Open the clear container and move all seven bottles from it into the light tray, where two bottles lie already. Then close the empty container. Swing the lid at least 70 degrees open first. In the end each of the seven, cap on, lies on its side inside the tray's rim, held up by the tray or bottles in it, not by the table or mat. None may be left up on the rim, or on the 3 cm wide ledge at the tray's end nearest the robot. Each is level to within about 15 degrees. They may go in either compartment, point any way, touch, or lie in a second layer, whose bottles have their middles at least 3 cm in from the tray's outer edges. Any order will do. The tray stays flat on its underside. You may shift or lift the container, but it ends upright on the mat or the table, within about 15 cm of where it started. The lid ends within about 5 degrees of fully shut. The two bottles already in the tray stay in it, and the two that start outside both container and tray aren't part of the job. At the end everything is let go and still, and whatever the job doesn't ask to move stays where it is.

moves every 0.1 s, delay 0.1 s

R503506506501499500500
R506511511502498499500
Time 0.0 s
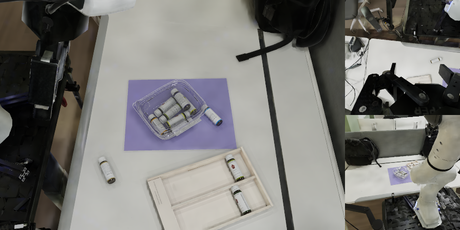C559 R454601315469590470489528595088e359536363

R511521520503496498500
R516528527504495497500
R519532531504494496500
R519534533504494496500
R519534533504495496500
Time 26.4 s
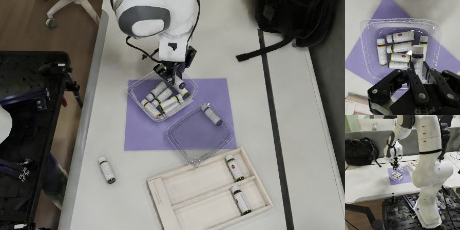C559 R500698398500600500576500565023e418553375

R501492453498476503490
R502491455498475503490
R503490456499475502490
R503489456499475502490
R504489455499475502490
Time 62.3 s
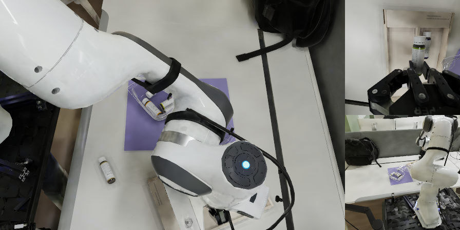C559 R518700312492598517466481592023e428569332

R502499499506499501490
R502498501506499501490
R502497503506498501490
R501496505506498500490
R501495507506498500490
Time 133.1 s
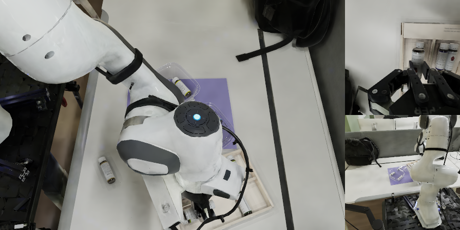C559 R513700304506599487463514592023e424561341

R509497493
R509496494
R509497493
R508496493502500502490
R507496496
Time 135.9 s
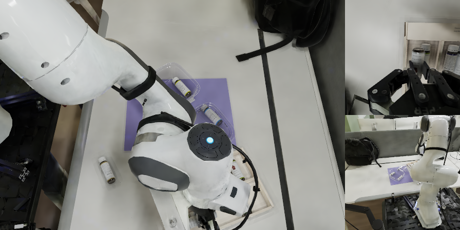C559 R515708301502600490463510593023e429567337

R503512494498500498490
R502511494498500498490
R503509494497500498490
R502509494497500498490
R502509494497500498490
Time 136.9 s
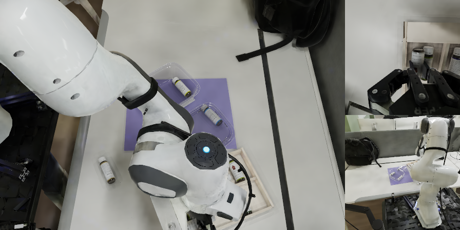C559 R515714301503600491464509593023e431571335

R502501495497499498490
R501501496
R500501498498500499514
R499501500499501500505
R499500502500501500505
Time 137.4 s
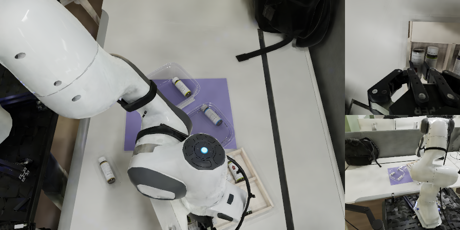C559 R516714299505599489462512592026e432571335

R499500502
R498500501
R498500501
R498500501
R498500501
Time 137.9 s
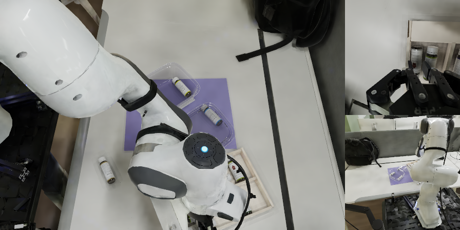C559 R516714299505599489463512592028e432572336

R498500501
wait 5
R499491501
R499482502
R499467503
R497454504
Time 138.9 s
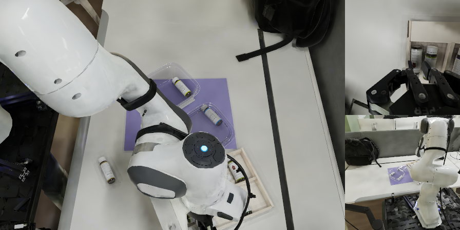C559 R516713299505599488463513592028e431570336

R493446510
R489443516501501502500
R483455528502508502500
R479467538502514502500
R476482546502518503500
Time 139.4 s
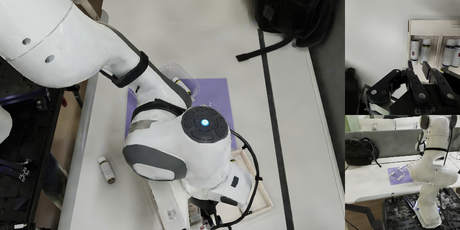C559 R516696302507599487467515593028e424561340

R475490550502519503500
R475494549502519503494
R475494546502519502494
R475494543501519502493
R476493542501519502500
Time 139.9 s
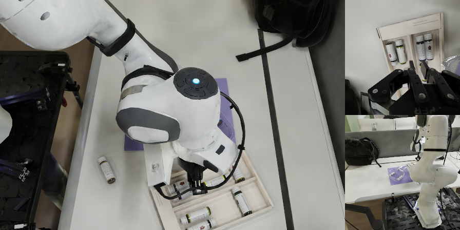C559 R510694320503599487489513599021e420555348

R477492543501519501500
R477492543501519501500
R477492543501519501500
R478492543502519501500
R478493543502520501493
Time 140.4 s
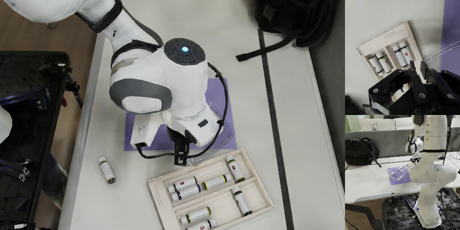C559 R504694336500599487511513599019e417551355

R478493543502520502493
R478493543501519502493
R478493543501519502500
R478492543501519502500
R478492543501520502500
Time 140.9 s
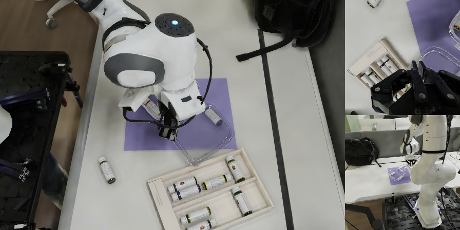C559 R498694353498599489534511593011e414549361

R478492543501520502500
R478492543501520502500
R478494543501519503494
R478496543501519503494
R483496531501514503495
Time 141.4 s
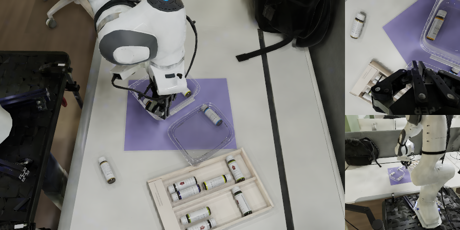C559 R492693369496599490555511583007e410547366

R484498529502513502500
R485499526502512502500
R486500526502512502500
R489498520501508502496
R491499519501507502496
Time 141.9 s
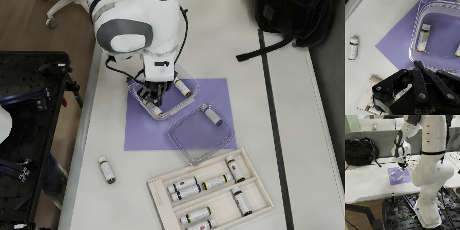C559 R487695378494599491567510573004e409546369

R492499517501507502500
R493500516502507502500
R493500516502506502500
R494500513502504502500
R495501513501504502500
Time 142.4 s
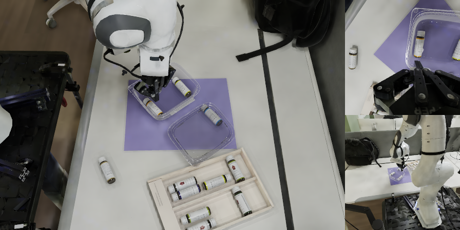C559 R485695382494599491572510568001e409546371

R495501514501504502500
R495502515502505502500
R495502514502504502500
R496502511502503502500
R497502508
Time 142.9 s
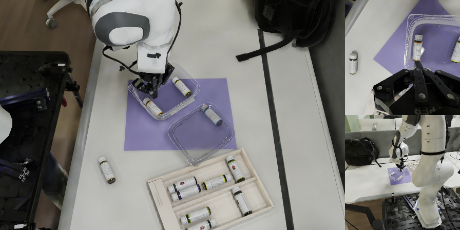C559 R484696385493599492575510566001e409546371

R498501507
R498501507
R499501506
R499501504
R500501502
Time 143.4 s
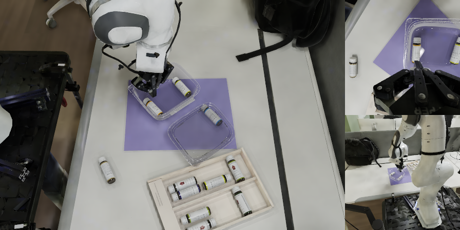C559 R483696386493600493576510564001e409546372

hold
hold
hold
R502499500
R502499500
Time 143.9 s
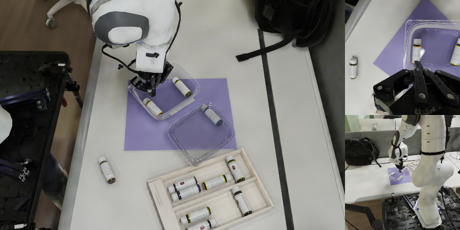C559 R483696387492599493576510564001e409547372

hold
hold
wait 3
R500508500
R500516500
R500527500
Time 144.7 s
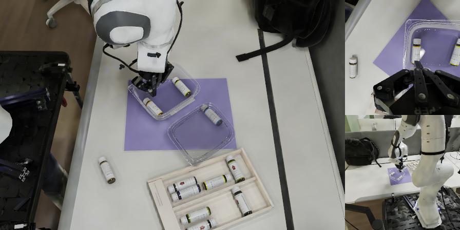C559 R483697387491599493576511565001e410547372

R502533500
R504530500
R505527500
R505523499500500497500
R506519499499500497500
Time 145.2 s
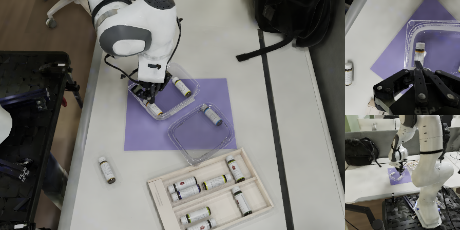C559 R482706387489599494575513565001e416551373

R505514498499500497500
R505511498499500496500
R505510497499500496500
R504509497499500496500
R504510496499500497500
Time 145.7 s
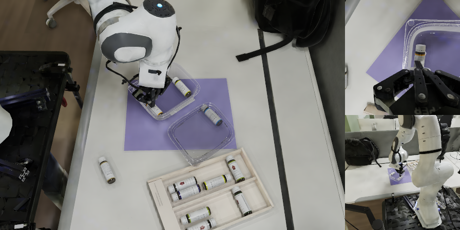C559 R481711387489599494575512565001e420554374

R503510496499500497500
R504509496499500497500
R505507496499500496500
R505504497499500496500
R505502497499500496500
